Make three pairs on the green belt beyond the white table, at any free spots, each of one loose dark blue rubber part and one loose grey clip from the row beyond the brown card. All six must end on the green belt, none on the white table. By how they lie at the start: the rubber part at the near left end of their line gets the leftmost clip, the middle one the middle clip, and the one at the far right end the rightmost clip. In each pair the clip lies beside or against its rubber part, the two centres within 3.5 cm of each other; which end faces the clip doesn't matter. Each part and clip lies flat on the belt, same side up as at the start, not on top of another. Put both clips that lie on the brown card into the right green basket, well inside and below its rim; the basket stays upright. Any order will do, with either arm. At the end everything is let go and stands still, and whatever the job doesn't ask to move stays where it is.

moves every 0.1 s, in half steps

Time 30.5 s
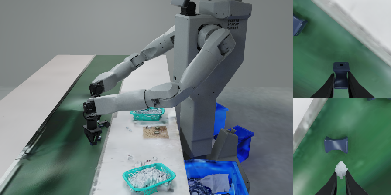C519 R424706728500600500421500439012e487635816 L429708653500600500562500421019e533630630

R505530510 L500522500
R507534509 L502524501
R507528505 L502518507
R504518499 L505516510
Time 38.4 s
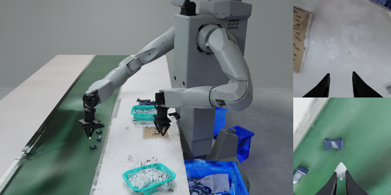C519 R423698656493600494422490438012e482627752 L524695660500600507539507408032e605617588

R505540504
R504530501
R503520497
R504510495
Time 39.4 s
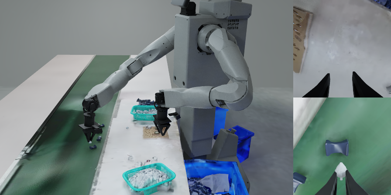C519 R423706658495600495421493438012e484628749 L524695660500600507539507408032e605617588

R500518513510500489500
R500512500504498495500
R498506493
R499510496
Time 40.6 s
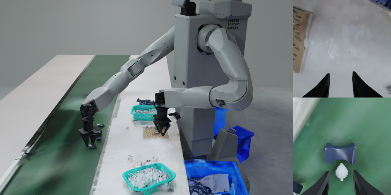C519 R423713660500600500422500438034e487628741 L524695660500600507539507408032e605617588

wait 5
R500502500
R500504500
R500504500500500500474
R500502500499500502474
R500500500499500502486
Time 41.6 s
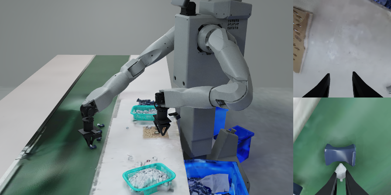C519 R423713659500600500422500438012e487628741 L524695660500600507539507408032e605617588

hold
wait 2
R499498502500500500505
R499492502
R501492498
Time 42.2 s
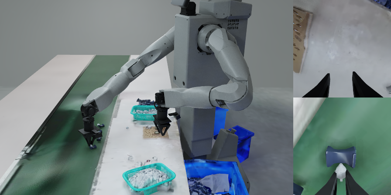C519 R424713659500600500422500437012e487628741 L524695660500600507539507408032e605617588

R504494495
R504496495
R501498496
R501500498500500500523
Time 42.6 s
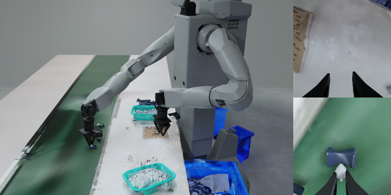C519 R424712658500600500422500437015e487628742 L524695660500600507539507408032e605617588

R501500498500500500523
R498498499500500500516
R498500499
hold
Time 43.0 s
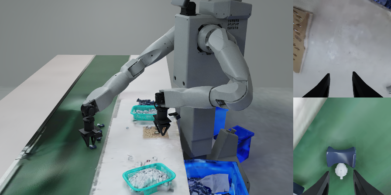C519 R424712659500600500422500438033e487628742 L524695660500600507539507408032e605617588

hold
hold
hold
hold
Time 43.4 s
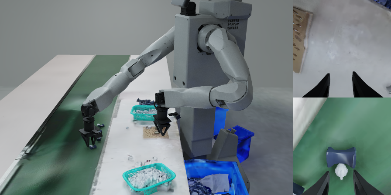C519 R424712659500600500422500438033e487628741 L524695660500600507539507408032e605617588

hold
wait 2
R499486504
R495474507
R495448515498502499500
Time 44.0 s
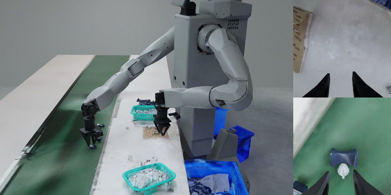C519 R425710658501600500422501437034e486628744 L524695660500600507539507408032e605617588

R486428527497506501500
R491428542497506501500
R500440553497506503500
R519460558496506501500
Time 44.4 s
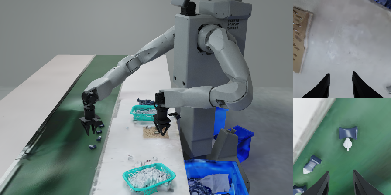C519 R425696664499600497420498440034e479627759 L524695660500600507539507408032e605617588

R531474562496506499500
R543488569498506499500
R549492569498506499500
R555494571498506499500
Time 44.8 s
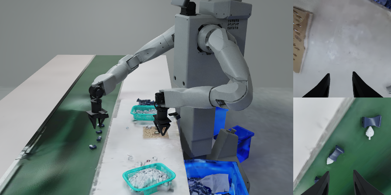C519 R434692676499600495417497444034e478630777 L524695660500600507539507408032e605617588

R556498574496506499500
R561500578496506499500
R566504582496508499500
R569506585498508499500
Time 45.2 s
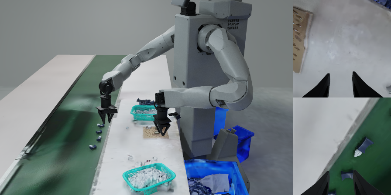C519 R446691689499600493415496448034e480633796 L524695660500600507539507408032e605617588

R573508586496506499500
R573506586496506499500
R576506589496508499500
R577510588497508497500
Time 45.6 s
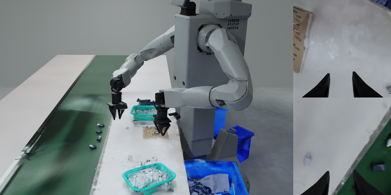C519 R460692704499599489412494452034e487636814 L524695660500600507539507408032e605617588

R577510588497508497500e561522597
R558516568499506497500e557526572
R547520553498506499500e551524553
R534536529
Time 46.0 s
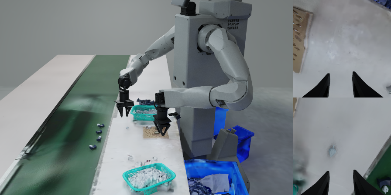C519 R469694716500599488410494456034e496639827 L524695660500600507539507408032e605617588

R517544512
R506540500
R500534500
R500524500e524528492
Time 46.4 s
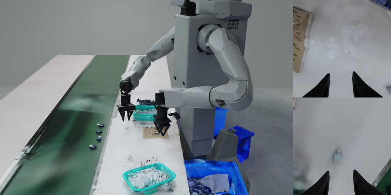C519 R470700717499599488410494457034e499642828 L524695660500600507539507408032e605617588

R502518501e527530491
R509516499
R515512499
R504504499
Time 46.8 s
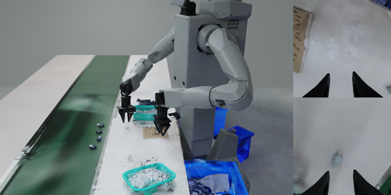C519 R471703717499599488410494457034e503646827 L524695660500600507539507408032e605617588

hold
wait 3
R500502500498504499500
R502506501496508499500
R504514499491518497500
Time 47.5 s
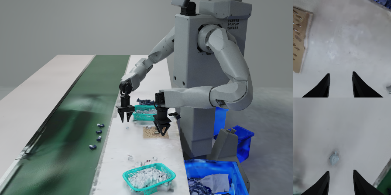C519 R469703716498599485408492460034e504647827 L524695660500600507539507408032e605617588

R515526501486524493500e567546508
R520530503488522493500e571550504
R523530502492518493500e564544500
R523538502496508494500
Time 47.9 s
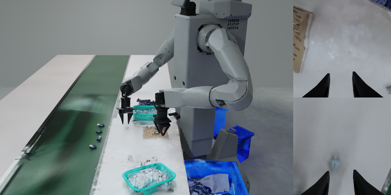C519 R470706717498598478404492473034e514653828 L524695660500600507539507408032e605617588

R517542500
R503532499
R499520502e524520487
R500512500e526520486
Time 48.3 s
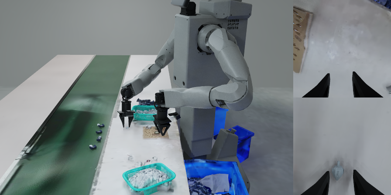C519 R470711717498597477404492474034e518657827 L524695660500600507539507408032e605617588

R505512498
R516512497501500496475
R506502500501500498475
R500498500500500500486e514510492
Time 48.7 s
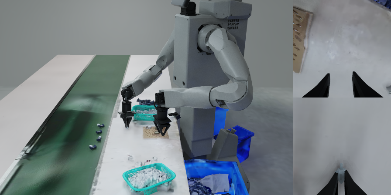C519 R472712717500598478404494474010e520658826 L524695660500600507539507408032e605617588

Re515510493
R503502497
R510504497
R507502498
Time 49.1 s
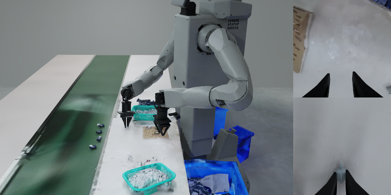C519 R471712717500597478404494474012e522659825 L524695660500600507539507408032e605617588

hold
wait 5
R500482500 L498498512502502501500
R500462500 L494498523502504501500
R482434498503490503500 L485494554504510501500
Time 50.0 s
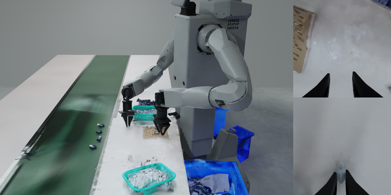C519 R474711716502597478404496474012e522659825 L523695661500600508539507408032e604617588

R462412495504482506500e448476490 L475492580504514499500
R425420490505482508500e437474473 L471490596506516500500
R411440482504484508500 L471490596506516500500
R408468477505482504500 L472492588506514502500
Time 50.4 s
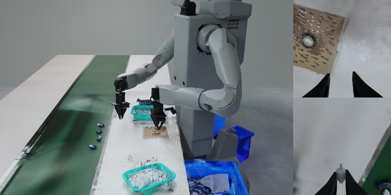C519 R463697715501598482408494462012e510654821 L519693676501599510530510405032e594626593

R401478474505482504500 L472492583506514502500
R393488474506480502500 L472494581504514501500
R387490472504480501500 L474494584504514501500e441546546
R385492471504480501500e424452440 L473492586506514500500
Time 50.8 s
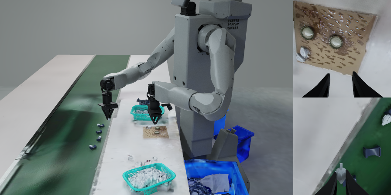C519 R442696710504599486415496448012e498649809 L514692693501599513520513403032e581635602

R389496472506480502500e426448439 L475494587506514500500
R410502478506482502505e442456449 L474502584504514501500
R423502483503488503500 L474508584504516501500
R461514490 L482522568504514501500
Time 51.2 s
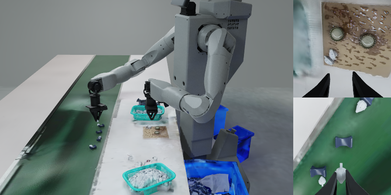C519 R426697707503599490421496439012e489642801 L509693709502599516511516402032e571642611

R489532496 L487532546504510501500
R505544498 L496538524e486506514
R506544502e501502498 L501542504e494502506
R504530501e497496503 L502530501
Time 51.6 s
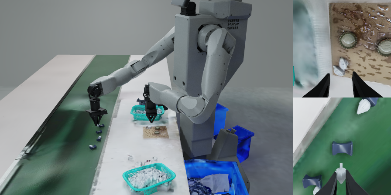C519 R428705706505599490421497438012e489643799 L510700714503598517507517402032e568644614

R499518504 L494518500
R489500502 L496508501
R491496501 L499504502
R494496500
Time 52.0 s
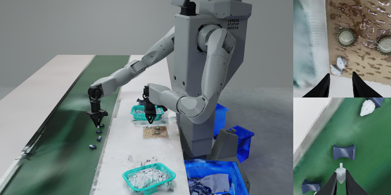C519 R427706706505599490421497438012e489643799 L508701714502598517507517402032e568644615

R496498501
R496498501
R495498502
R496498501
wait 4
R497506501 L495518502499512496500
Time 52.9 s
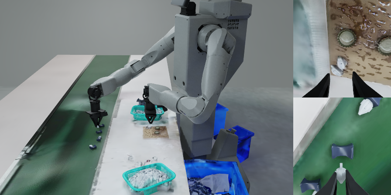C519 R427706706504599490421497438012e489643799 L508701714502598517507517402032e568644615

R495512502 L491538507498526493500
R492516504 L492546510498518495500
R492518504500498500500 L494540511498506499500
R498522499 L500528506
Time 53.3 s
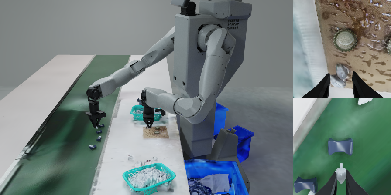C519 R424708708504599490422497438012e489643798 L507710715507599516497516401032e565646618

R503526497 L502522501
R505522498 L504514501
R507518498 L503514499e491492495
R506514500501500498523 L503512497500500500475e490488492
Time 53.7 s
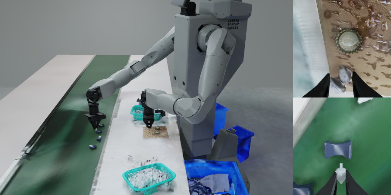C519 R424711707504599489422496438015e489644797 L507711717507598518496518402026e565646619

R504512499501500498523 L503508492498500499475
R505508498500500500516 L499506485496498501487
R505504498 L502504490
R505502498 L500502494
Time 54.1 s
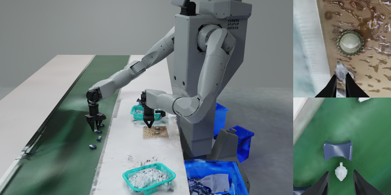C519 R424712707504599489421496438034e489644797 L507711717507598517497517402013e564645618

R504504499 L500502494
R504502499 L502502494
R504502499 L502502494
R503502499 L500502494
L499502496
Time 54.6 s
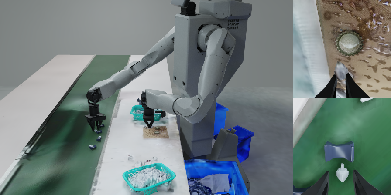C519 R424713707504599489422497438034e489644797 L507711717507598517497517402013e564645618

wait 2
R500502500
R500504500
R500504500500500500474
R500502500500500500474
R502502501500500500486
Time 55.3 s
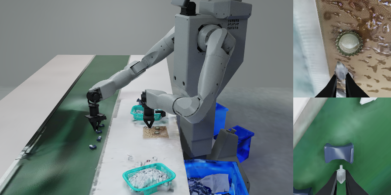C519 R425713707504599489422496438012e489644797 L507711717507598517497517402013e564645618

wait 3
R500498500500500500505
R500492500
R506492496
R510494491
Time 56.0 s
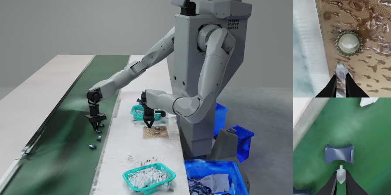C519 R425712706504599489422496438012e490644797 L507711717507598517497517402012e564645618

R510496491
R503500497
R500500500502500501523
R498500499502500501523
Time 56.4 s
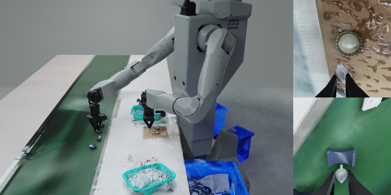C519 R426713706504599489422496438018e490644797 L507711717507598517497517402012e564645618

R499498497500500500515
R499496497
R498496499
R498496499
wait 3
R496484505 L500482500
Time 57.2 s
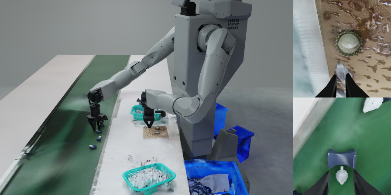C519 R426713706504599490422497438033e490645797 L507712717507598517497517402012e564645618

R492468510 L500462500
R485440529501492503500 L496416522504482495490
R475416551503484503500 L490376550512464491490
R473422575502482505500 L475390587515460493490
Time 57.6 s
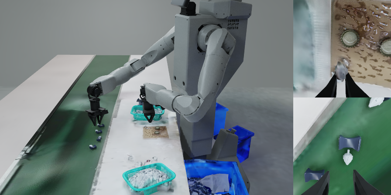C519 R425702711505600492427498432033e488641803 L506699716509598516516515402012e562644618

R476440585502486507500 L472424611515464495490
R488464591504486506500 L481462623512470491490
R497482595506486502500e500462583 L488478626512472490490e444522578
R501488592504486501500e502462582 L483482617512470490490e445516574
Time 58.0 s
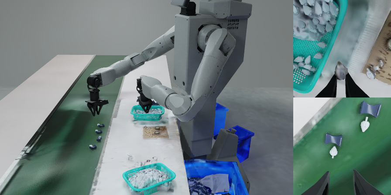C519 R423695725503600493433497426033e487635816 L503693733510597522537517409012e554648629

R497486597503486503500 L474478612512470491490
R490482597502486505500 L468478612512470491490
R495488596505486504500 L474486618510470489490
R501496596506484502500 L486522614511466487490e477526585
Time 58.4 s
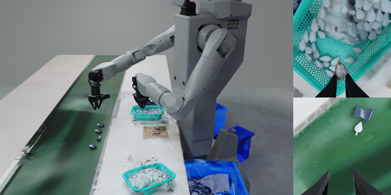C519 R422691745501600496443497418033e489628832 L496693752511595528561516422012e546652644

R506498596504484501500 L493552608512464485490e496532582
R506496596504486501500 L496558571509470488490
R502494599506486502500 L503554539507476488490
R501494590504486501500 L505536527506488496490
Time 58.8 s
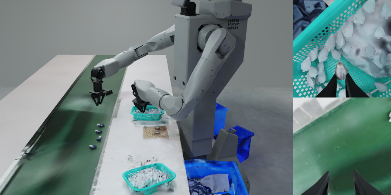C519 R423691762500600499453499412033e493622844 L497707763514593533575511435012e548657654

R501494579504488501500 L502524529506496500490
R501498556502492501500 L499506525506500502519
R502498537 L499492525508500503519
R503500516 L496488522508500503517
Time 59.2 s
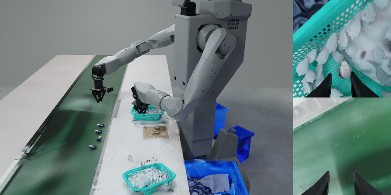C519 R422690773499600501456500410033e496618851 L496710764513593534576513437028e549659656

R504500501 L501490515
R504500495 L500488517
L501488515
L501488515
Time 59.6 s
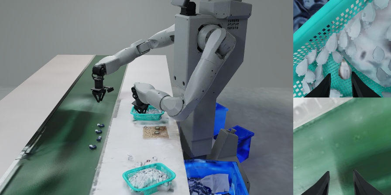C519 R423690773499600501457500410033e497618851 L496710764513593534576513437030e549659656

L500490513
L500492511
L499494508
L501496504
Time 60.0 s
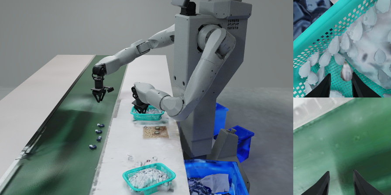C519 R423690773499600500457500410033e497618851 L496709765513593535576513437030e549659656

L501496503
hold
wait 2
L497480497
L496462492
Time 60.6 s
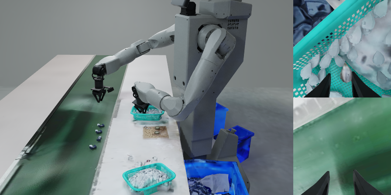C519 R423690773499600500457500410033e497618851 L497707766514592536576513436030e549658655

L494426464502496494500
L485398435506492489500
L483426396504490489500
L486470376502490490500
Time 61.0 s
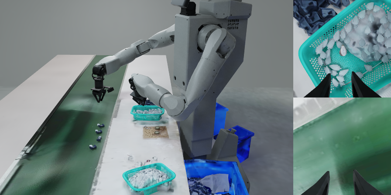C519 R423690773499600500457500410033e497618851 L494689755517589541579513440030e549655646

L499506368500492487500
L509518371501494485500e542472402
L504516372502494488500e541466404
L498510365502492488500
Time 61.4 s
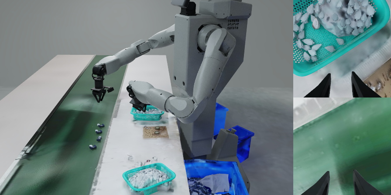C519 R423690773499600500457500410033e497618851 L497692735525586544581506442030e556651632

L494512359502490488500
L502524360502492488500
L512544409500494489500
L522560457500494489500e525492477
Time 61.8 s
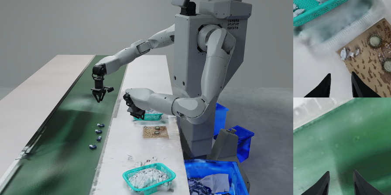C519 R423690773499600500457500410033e497618851 L495696710528584547585502447030e566646618

L523552502501498492500e508500496
L517534517
L503520510
L498514506
